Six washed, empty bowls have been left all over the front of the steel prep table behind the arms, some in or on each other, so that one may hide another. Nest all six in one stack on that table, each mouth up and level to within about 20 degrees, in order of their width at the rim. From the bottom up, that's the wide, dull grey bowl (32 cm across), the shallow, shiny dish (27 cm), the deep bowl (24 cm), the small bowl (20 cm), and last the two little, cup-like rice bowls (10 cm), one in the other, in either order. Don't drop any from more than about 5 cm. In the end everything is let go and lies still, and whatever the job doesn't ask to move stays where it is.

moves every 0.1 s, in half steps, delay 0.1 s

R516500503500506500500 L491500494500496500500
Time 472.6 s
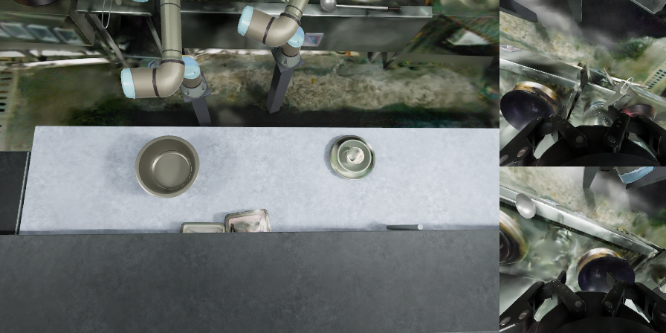C577 R561799605482588544406498465087 L391799545484588544406500465087

R530500505500512502500 L479500490500494500500
R573498511499528504500 L451500475498484500500
R603498514499540506500 L433498464496478499500
R651494510497558508500 L405496441494468499500
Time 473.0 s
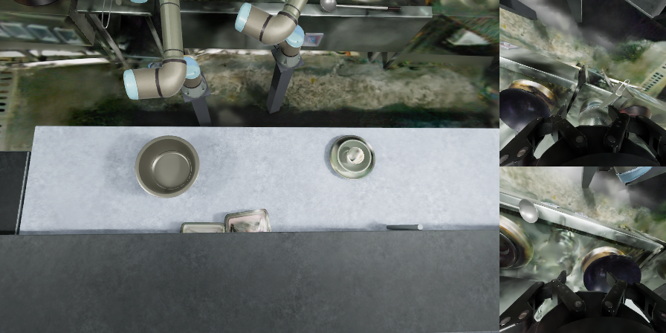C577 R572799607487588546402496480087 L383799542480589542410500457087

R672490503497566508500 L391496426494462499500
R693488488497572508500 L378498404494456497500
R692488478497570508500 L380498394494454497500
R690484459496570510500 L387498379495454495500
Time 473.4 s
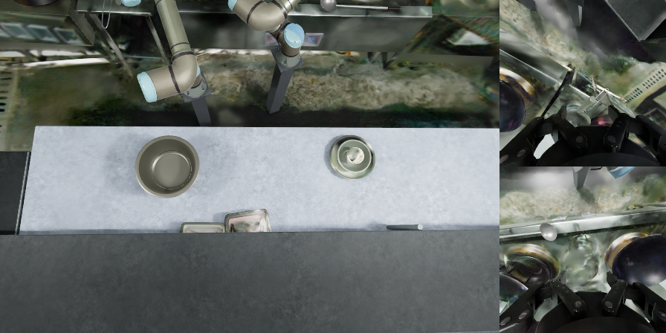C577 R605798606503589546403491523087 L363798526472590532424499435087

R688482447496568510500 L394498374494454497500
R681482428499566508500 L408498364495454495500
R676482419499564508500 L415498360495454495500
R667480403499564508500 L428498350495454493500
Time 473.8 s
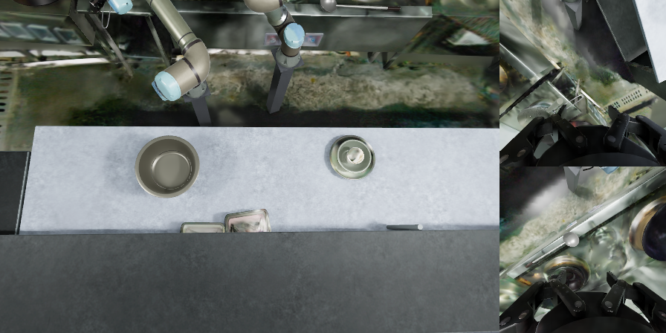C577 R635795596515590541418487556087 L347798505467592521443499418087

R662480394498562510500 L435498347497454495500
R653482378499560508500 L450498343497456495500
R646482371499560508500 L458498341497456493500
R632482358499558508500 L475498337497456493500
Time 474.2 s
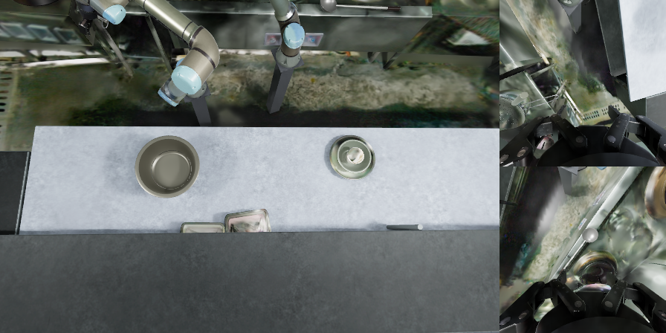C577 R664792576524591533447484583087 L335798477466593509469498405087

R625482353499558508500 L483500337499454494500
R611484340499556508500 L497500337499456494500
R603486337499554508500 L506500337499456494500
R589486326499552508500 L520498337499458494500
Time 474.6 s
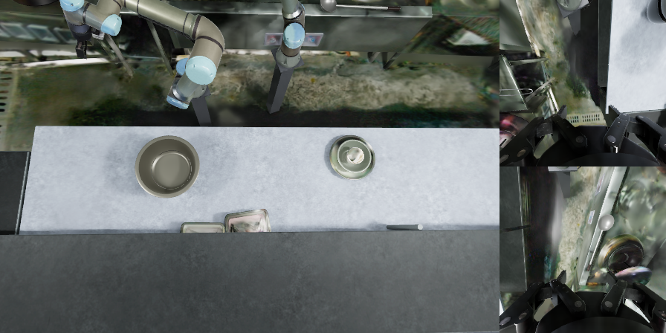C577 R688789545530593521486483598087 L333798443469595498500498400087

R581488323499552508500 L530500337501456494500
R566490317501552508500 L543500341501456494500
R558492315501550508500 L553502345503456494500
R543492310501550508500 L564500351503458494500
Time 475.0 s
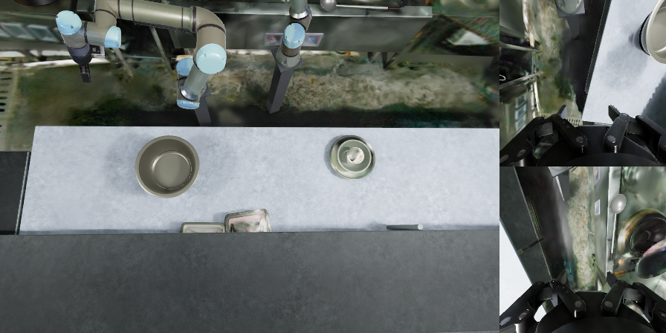C577 R701787512530595511518483597087 L340798414474596490528498404087

R535494309499548508500 L572500352503458494500
R519496306501548508500 L585500360503458494500
R509500307501546508500 L594502364503458494500
R495502306501546508500 L605502374503460494500
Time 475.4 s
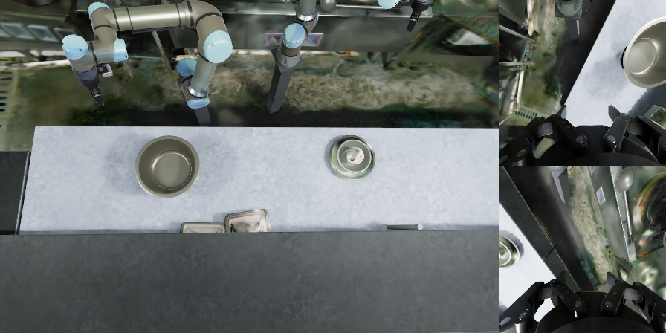C577 R706786481528596503544485588087 L353798391480597487549498413087

R486504307501546508500 L610502379503460494500
R472506307501544508500 L619502388505460497500
R464508307503544509500 L626502394505458497500
R451510313503542509500 L634502405505458497500
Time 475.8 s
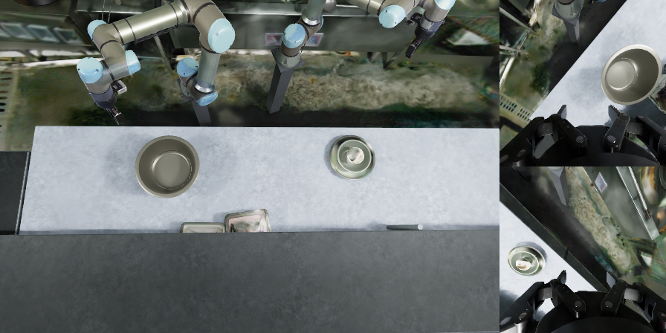C577 R703787446522597496568488572087 L374799369487598485570498429087

R444512316503542509500 L639500412505458497500
R429514319501542508500 L645502423507460497500
R423516322501542506500 L650502432507460497500
R410520328501540506500 L653504445507460497500
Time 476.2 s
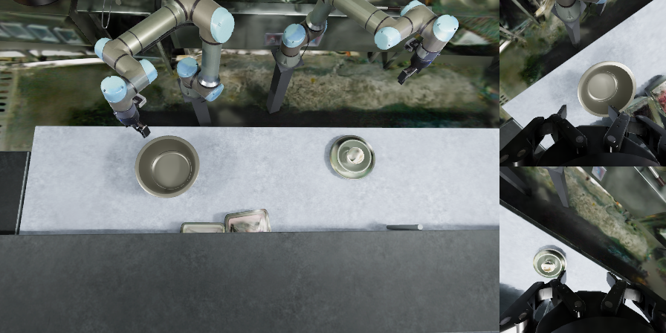C577 R690790408515599491587491548087 L403799352494599486588499452087

R405522334503538507500 L656502452504460499500
R392524339503538509500 L660502465504462499500
R387526345503538509500 L661502473506462501500
R377530353503538509500 L657504486506462501500
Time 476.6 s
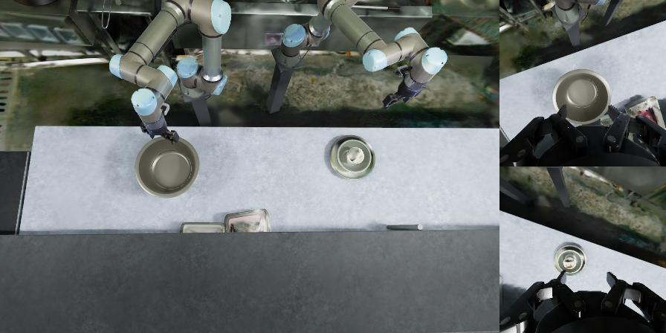C577 R674794382509599490596494529087 L428800345498599488596499472087

R376530361503536507500 L651504493506462501500
R384528385503532507500 L626502501504470499500
R399524405503526505500 L605502504504476501500
R429518439501518504500 L566502505502486500500
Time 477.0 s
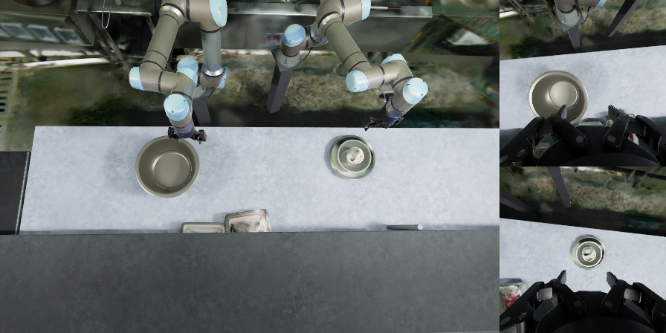C577 R652799358502600491600499507087 L454801344500600491600500494087

R452512459502512502500 L546502504502488500500
R481506482 L518500503
R491502490 L510498500
hold
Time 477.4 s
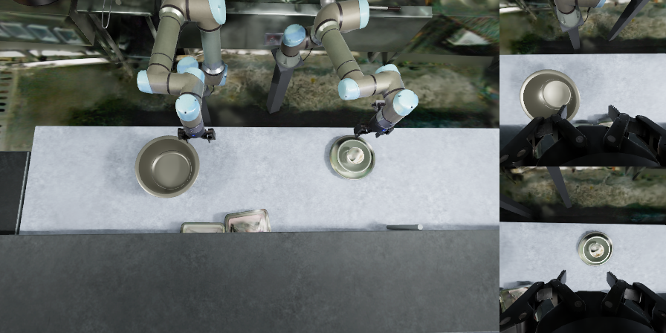C577 R644801351500600492600500500087 L462801345500600492600500500087

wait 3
R504508501 L490504498
R508516499 L478510496501500496500
R520536499501500504493 L447522491501500492495
R530546501501500504493 L423528489500502486495
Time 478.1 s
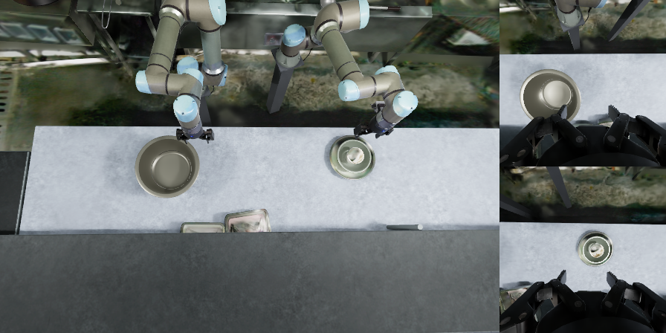C577 R645803351499600492600501500087 L458802344502600492600498501087

R544574502503500507486 L391540483501502482489
R551588501503500507493 L374548480503500480494
R561604500504500511484 L362554476504498478488
R565608501504500511491 L360556476504498476493
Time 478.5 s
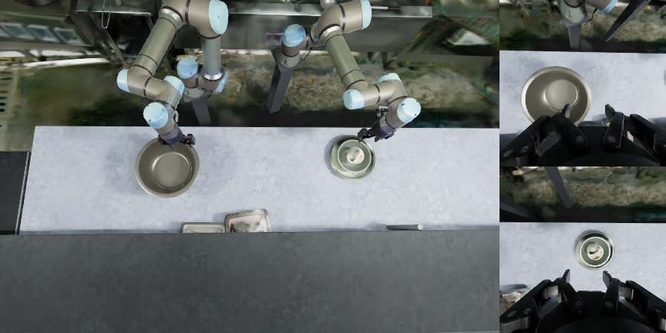C577 R653816351495600494600505500073 L440809341513599493599487500076

R567612501504500511482 L360556476504500476488
R565612501504500511491 L360556476504500478494
R565612501504500511482 L360554476504500478488
R565612501504500511491 L360554478504500476494
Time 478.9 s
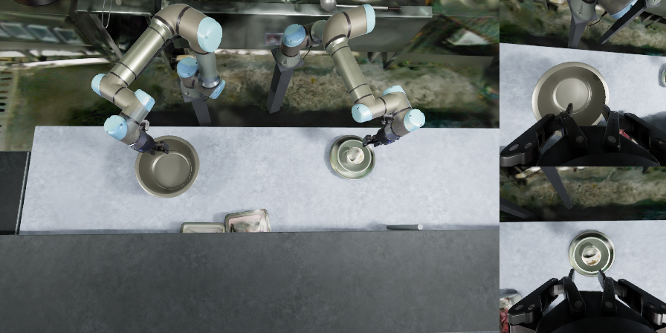C577 R665836351488599496599512500055 L414819336527596496596473500064

R563614501505502509483 L360556478504498476488
R561616500505502509492 L362558476504498478494
R549612498503500509486 L370564476502498478489
R539606499503500509495 L378568477504500478494
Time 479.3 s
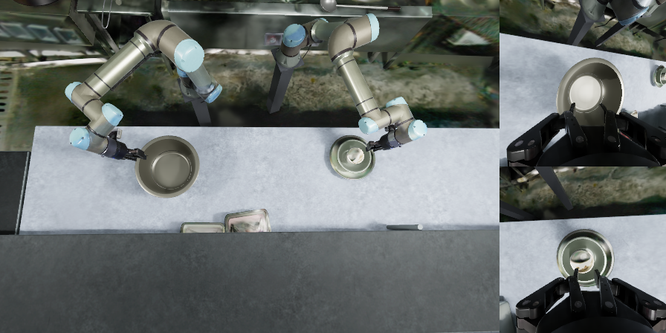C577 R677859351482598499598518500037 L386831332542591499591458500052

R522590500501500504493 L416574483503500482492
R516578503 L449572489502500488500
R504552501 L489558496
R500540502 L502542498
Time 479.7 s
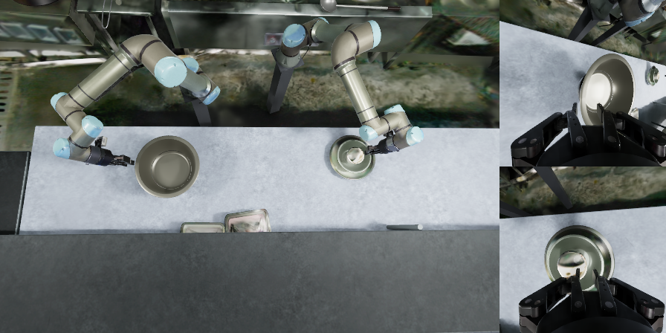C577 R680874351480598500598520500030 L375844329550587500587450500044

R496518501 L510520500
R496510501 L506508499
hold
hold
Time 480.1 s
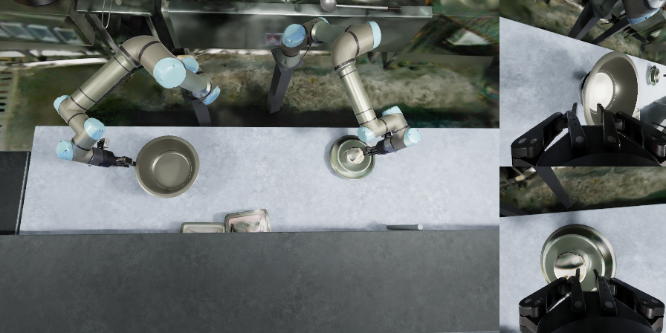C577 R680876351480598500598520500030 L376846329550587500587450500044

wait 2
R496512499 L506508501
R494524501 L512516500
R490540500 L520532499
R488550500 L525540498
R488548500 L526542500
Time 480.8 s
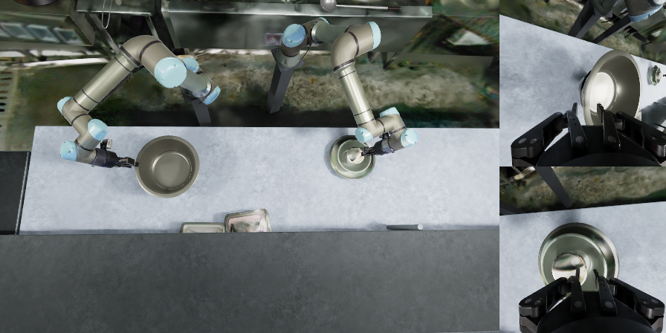C577 R678882351480598500598520500030 L379851329550587500587450500044

R490540500 L524538500
R494522501502500502470 L518530501
R498512500502500502470 L516526501
R500504500502500502471 L508514499500500498460
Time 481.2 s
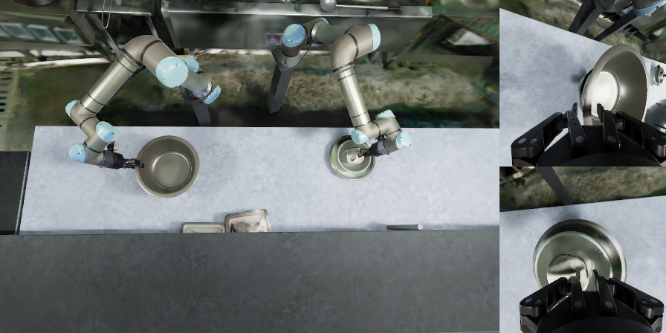C577 R677887351479598500598521500020 L382857329550587500587450500044

R502502500500500500488 L506508499500500498460
R502502500500500500493 L500502500500500500460
R502502500500500500493 L500504500500500500473
R500500502500500500493 L500502500500500500479
